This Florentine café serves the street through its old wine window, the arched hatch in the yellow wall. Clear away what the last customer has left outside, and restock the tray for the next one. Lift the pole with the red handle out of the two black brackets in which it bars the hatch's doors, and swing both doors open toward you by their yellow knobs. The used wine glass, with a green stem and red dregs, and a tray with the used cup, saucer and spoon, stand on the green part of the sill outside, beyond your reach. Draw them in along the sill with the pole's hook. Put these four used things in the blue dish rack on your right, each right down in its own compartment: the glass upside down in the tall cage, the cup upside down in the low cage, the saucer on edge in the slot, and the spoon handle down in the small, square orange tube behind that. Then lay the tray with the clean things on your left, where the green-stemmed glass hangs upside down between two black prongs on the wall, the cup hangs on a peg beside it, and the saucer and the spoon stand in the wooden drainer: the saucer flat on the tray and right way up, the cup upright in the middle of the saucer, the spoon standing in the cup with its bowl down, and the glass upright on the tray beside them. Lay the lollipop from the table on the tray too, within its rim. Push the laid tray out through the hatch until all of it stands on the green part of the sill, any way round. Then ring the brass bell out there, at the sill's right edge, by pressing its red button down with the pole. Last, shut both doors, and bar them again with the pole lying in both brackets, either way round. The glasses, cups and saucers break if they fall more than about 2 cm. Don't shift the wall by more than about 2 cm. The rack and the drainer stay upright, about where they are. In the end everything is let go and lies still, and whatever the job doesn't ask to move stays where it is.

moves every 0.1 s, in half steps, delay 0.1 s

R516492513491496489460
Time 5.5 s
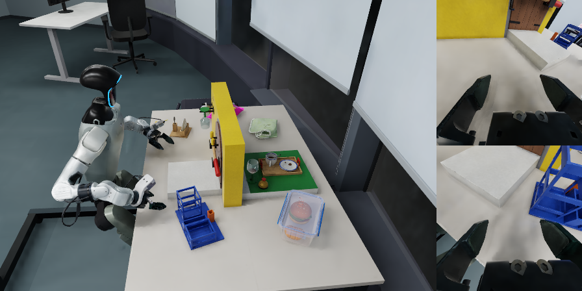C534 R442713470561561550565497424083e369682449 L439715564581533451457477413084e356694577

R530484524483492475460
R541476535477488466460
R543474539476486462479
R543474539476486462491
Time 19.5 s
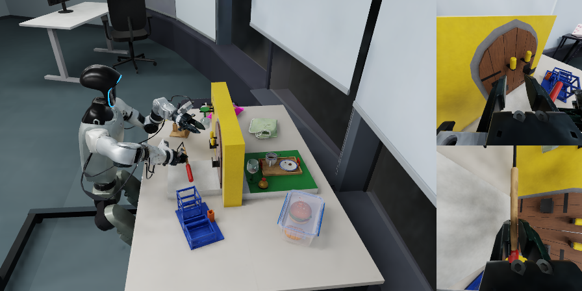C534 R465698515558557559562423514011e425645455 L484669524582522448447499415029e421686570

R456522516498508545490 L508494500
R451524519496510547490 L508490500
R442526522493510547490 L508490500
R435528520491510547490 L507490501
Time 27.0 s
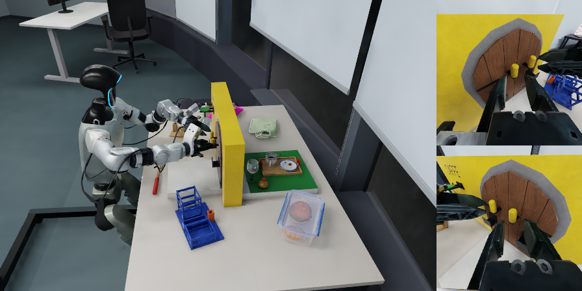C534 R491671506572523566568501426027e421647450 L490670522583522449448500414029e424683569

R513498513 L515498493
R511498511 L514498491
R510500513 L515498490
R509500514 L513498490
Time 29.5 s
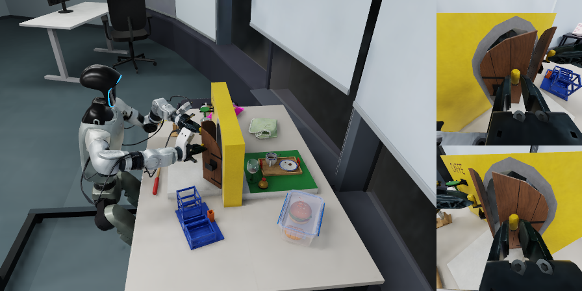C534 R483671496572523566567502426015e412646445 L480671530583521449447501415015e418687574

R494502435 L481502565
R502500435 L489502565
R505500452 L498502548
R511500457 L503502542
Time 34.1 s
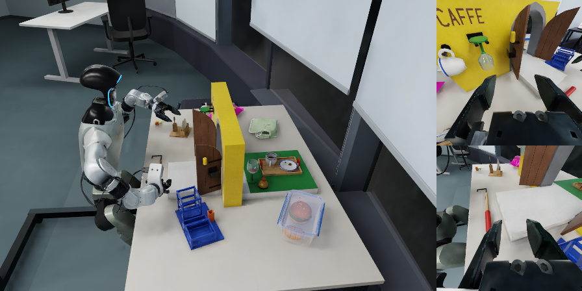C534 R445704487516540590599498483037e407654441 L451677565585525454452500412065e377688593

R458542515492480506500 Le489490506
R462534510493484504500
R465532510494486506500
R462534513494484506500
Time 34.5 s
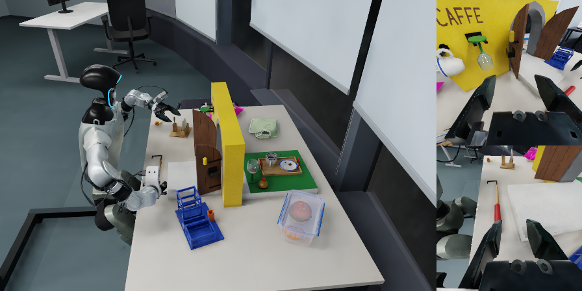C534 R440709490506544590600498494037e409656442 L451677565585526453452500412065e376687594

R468530510494486506500
R469526506494488506500
R472524506496490507500
R473522504497492506500
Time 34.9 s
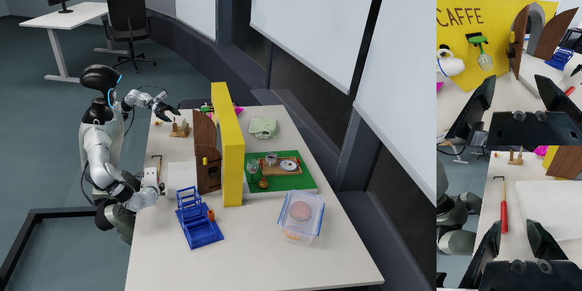C534 R437712491500546589600499500037e410658442 L451677565585525453452500412065e376687594

R475522506497492506500 Le492490506
R475520506497492506500 Le489488506
R476518504497492506500
R480514503497494506500
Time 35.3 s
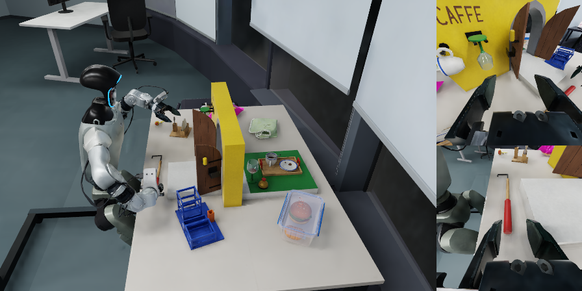C534 R435714492497546589600499504037e410659443 L451677565585526453452500412065e375686594

R483512500497498506500
R484510499
R486508500
R484508499499498504500
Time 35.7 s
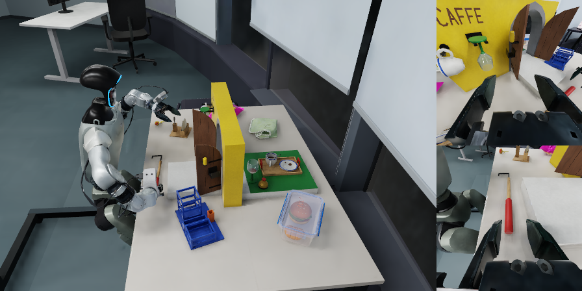C534 R435714492497547588600499504037e410659443 L451677565585525453452500412065e375686594

R484508499
R490506499
R494502500
R496502501
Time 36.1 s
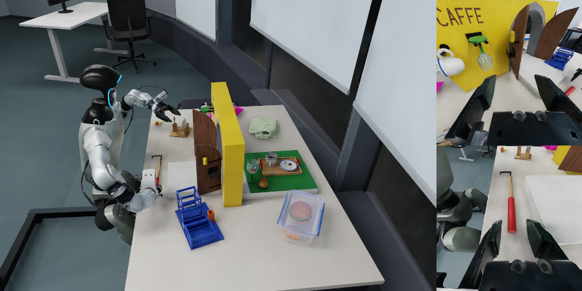C534 R433716492496547588600501505037e410659443 L451677565585526453452500412065e374685594

R497500500
hold
hold
hold
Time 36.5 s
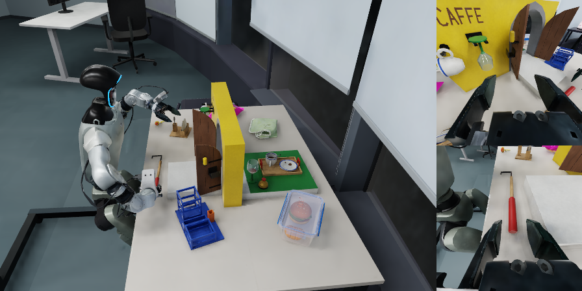C534 R433716492495547588600501505037e411660443 L451677565585526453452500412065e374685594

hold
R499514513
R497526520
R496534524497502500500
R499524513
R500518511
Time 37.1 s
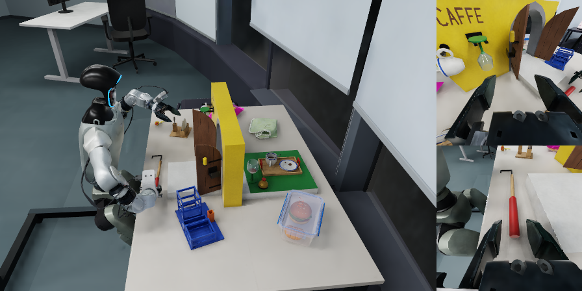C534 R432720495496548588600500504037e412662444 L451677565585526453452500412065e374685594

R497516514
R496518516
R497518511
R500514508
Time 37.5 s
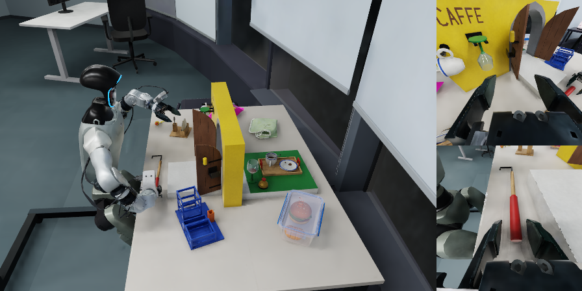C534 R432722498496547588600501504037e413664444 L451677565585526453452500412065e374685594

R500514508
R500514508
R499514510499500499500
R500510506499500499462
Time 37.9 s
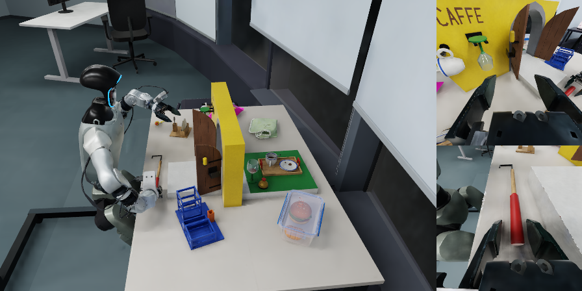C534 R432724499496548588600500504037e413666445 L451677565585526453452500412065e374685594

R500506503499500499462
R501502501499500499476
R499502501500500500482
R499502501499500501482
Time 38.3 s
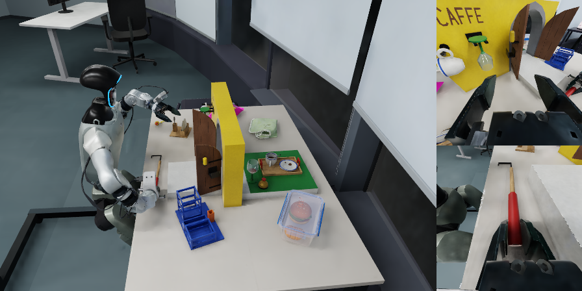C534 R432724499497548588600500504018e413666445 L451677565585526453452500412065e374685594

R500502500499500501482
hold
hold
hold
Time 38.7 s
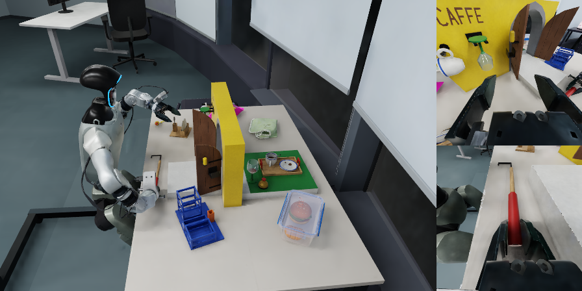C534 R432724500497548588600500504018e412664445 L451677565585526453452500412065e374685594

hold
R506462500501502490490
R508424500503502480490
R511410497505504466490
R513418501511504460490
R516444496511506455490
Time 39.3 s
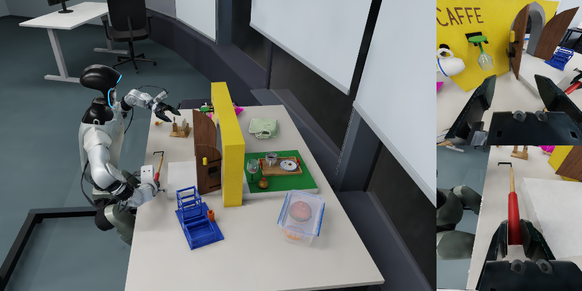C534 R434714497508549587599485500018e409657442 L451677565585526453452500412065e374685594

R520458491511506452490
R518474487509506453490
R522480480508508452490
R524484479508510452490
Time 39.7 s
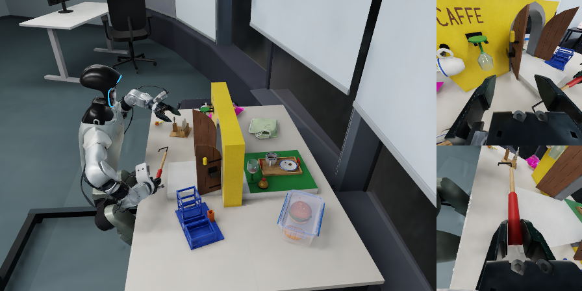C534 R439710494525542587591459493018e406656441 L451677565585526453452500412065e374685594

R522484480508508452490
R521484481507508453490
R521484481507508453490
R518484481505508455490
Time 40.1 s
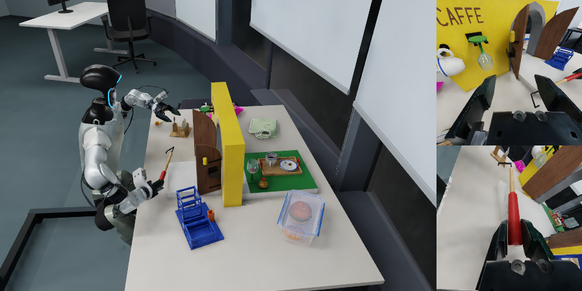C534 R443708490541530586575435487018e406658441 L451677565585526453452500412065e374685594

R521486481502508455490
R518486481500510455490
R517484483498510453490
R515484484495510453490
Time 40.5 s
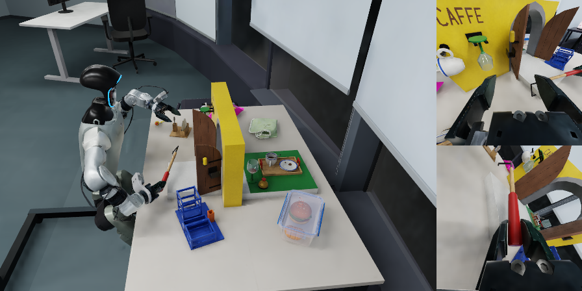C534 R446707487553518583554418484018e405659441 L451677565585526453452500412065e374685594

R513480487494510455490
R511480489490512456490
R510480490488512458490
R508478489484512456490
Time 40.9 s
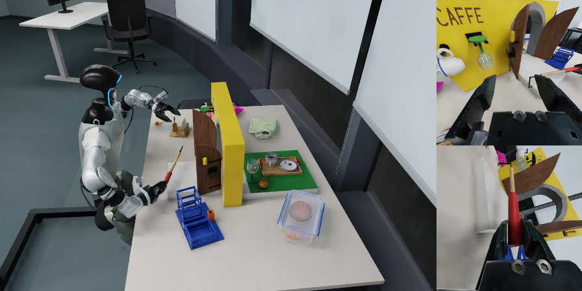C534 R448704484562508578530406486018e403659440 L451677565585526453452500412065e374685594

R507478490483512458490
R506476491481512459490
R504476493481514459490
R503476494480514461490
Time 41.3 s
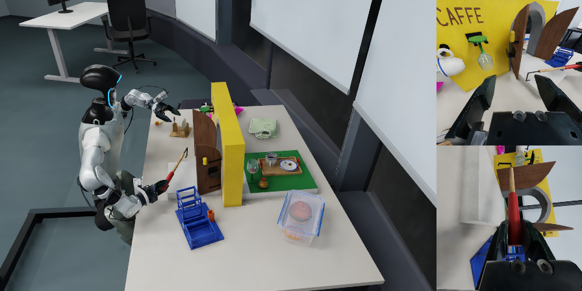C534 R450701483570501572505400496018e401658440 L451677565585526453452500412065e374685594

R500474497477514461490
R499472499474514463490
R499472499474514463490
R501474501473514465490
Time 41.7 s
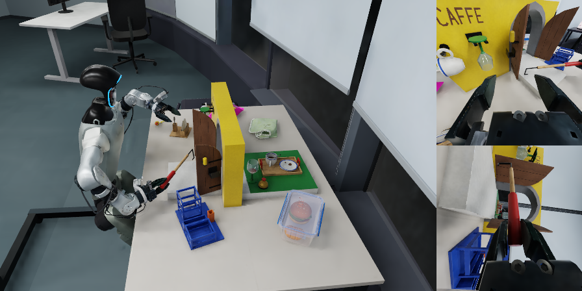C534 R450697482576495565484402511018e400658439 L451677565585526453452500412065e374685594

R503474503471514466490
R506474506473516468490
R507474510471516469490
R511474511471518472490
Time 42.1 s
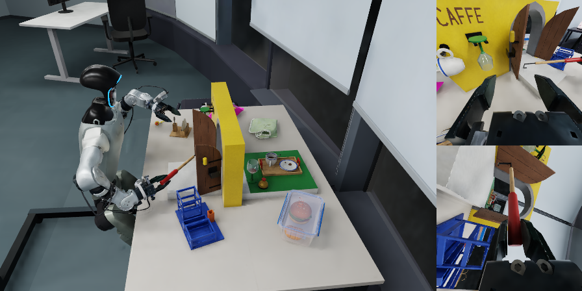C534 R452693482581491558468410531018e399659439 L451677565585526453452500412065e374685594

R516470513470518473490
R527468515469520478490
R534464520467522479490
R545464525469526486490
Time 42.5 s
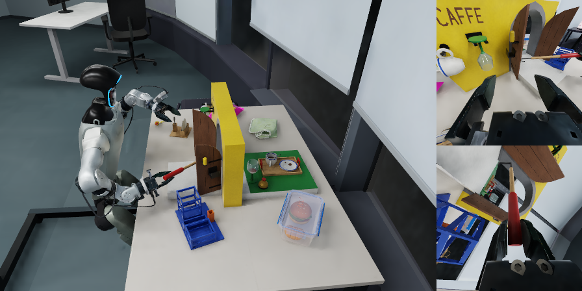C534 R457689483587491548463424553018e402662440 L451677565585526453452500412065e374685594

R553466529469528492490
R558468532473526499490
R553474529476522504490
R547482524480520509490
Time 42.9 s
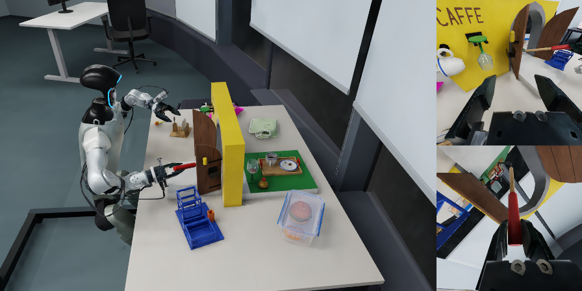C534 R468683487594496533473434570018e407664442 L451677565585526453452500412065e374685594

R527490518487510504490
R523488520492508503490
R524488515490508501490
R526482520492506500490
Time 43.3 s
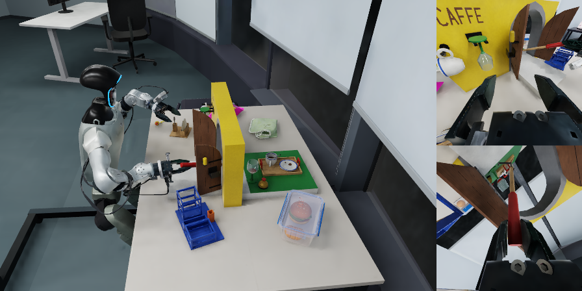C534 R473682489597503525482438577018e412664444 L451677565585526453452500412065e374685594

R521486515492506500490
R517486514494504500490
R516486513493502499490
R516484513494502497490
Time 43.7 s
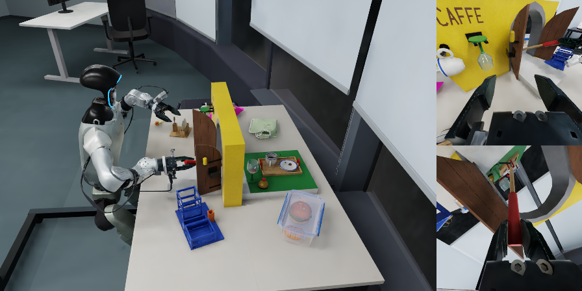C534 R477681490598506520487441580018e415664446 L451677565585526453452500412065e374685594

R516486513494504500490
R516486513
R511488508
R506492506
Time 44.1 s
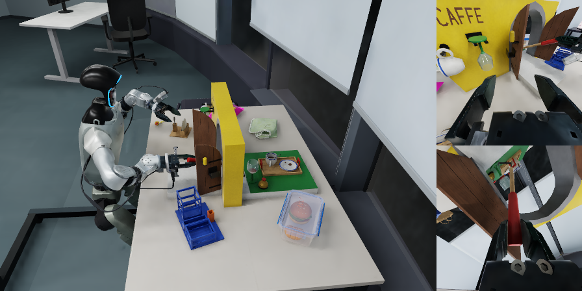C534 R479681491598507517490443581018e417664447 L451677565585526453452500412065e374685594

R503490506
R501488507
R501490507
R501488507
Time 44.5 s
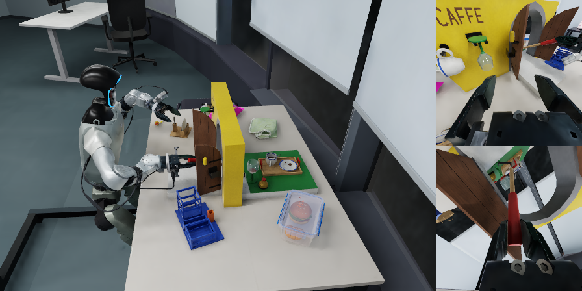C534 R479681491598508517490443582018e417664447 L451677565585526453452500412065e374685594

R501490507
R500494506
R499496504
hold
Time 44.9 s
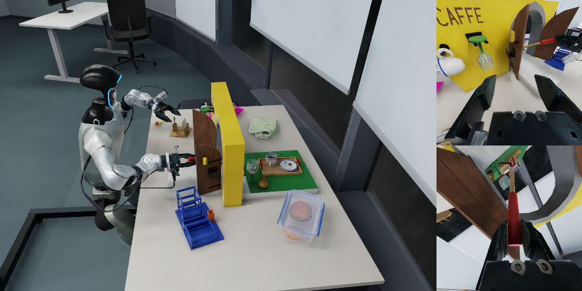C534 R479680492598507518489443581018e417663447 L451677565585526453452500412065e374685594

hold
hold
hold
hold
hold
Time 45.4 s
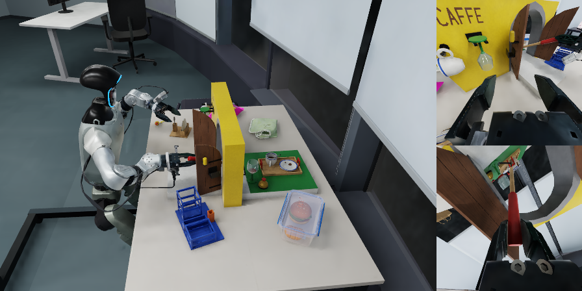C534 R479679492598506518488443581018e418664448 L451677565585526453452500412065e374685594

R518502507499502499490
R537502514
R550504515500504500490
R554508508501508501490
R547512507499508499490
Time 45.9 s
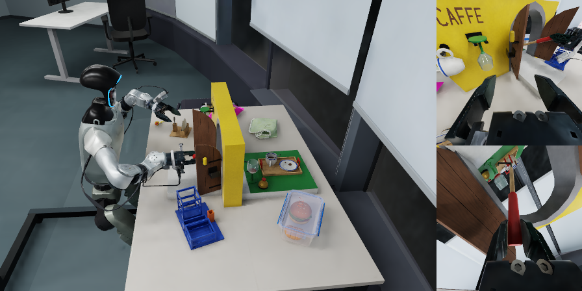C534 R486679496598505518488443581018e421666451 L451677565585526453452500412065e374685594

R538512504496510496490
R520516494493510493490
R507518490490510490490
R498516487490510487490
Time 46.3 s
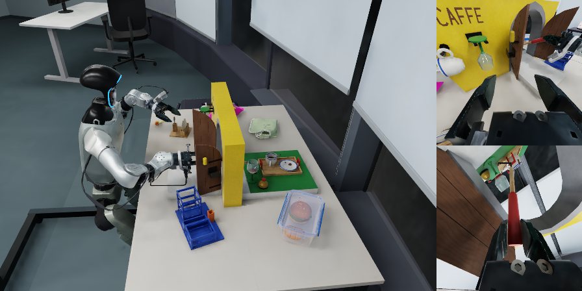C534 R490682497599502513490446584018e424669455 L451677565585526453452500412065e374685594

R497520489490512487490
R491514489493508490490
R486506486497504494490
R480502483
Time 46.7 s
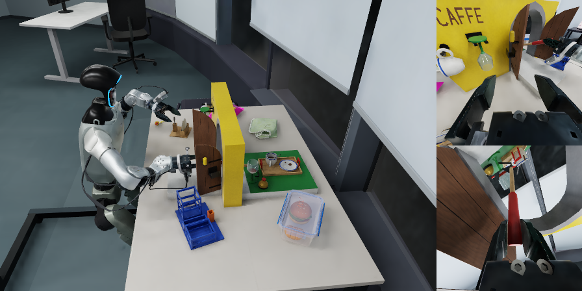C534 R489684496600497509490450586018e424672456 L451677565585526453452500412065e374685594

R480502483500500500490
R480502486e496484487
R480502486500498500490e496484487
R479504485500496503490
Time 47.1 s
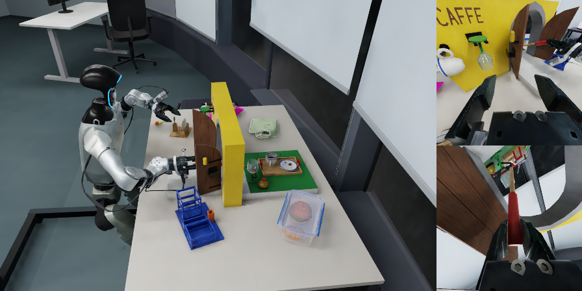C534 R485684494599496510489450586018e423671454 L451677565585526453452500412065e374685594

R477502486
R466500489501490504490
R453500493504482507490
R445498493506476508490
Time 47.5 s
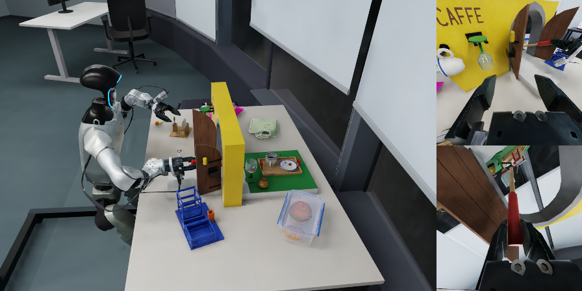C534 R480683492599498515486450585018e420667450 L451677565585526453452500412065e374685594

R442498496507472510490
R442500496506474511490
R441502495507474513490
R441506495507474510490
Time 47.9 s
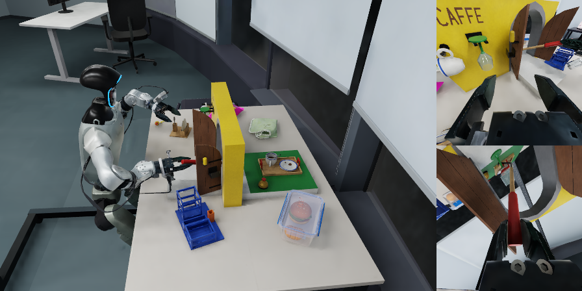C534 R470681491595500532473447580018e413661444 L451677565585526453452500412065e374685594

R441510492507476510490
R442516491506478506490
R442520488506478503490
R443524484506480500490
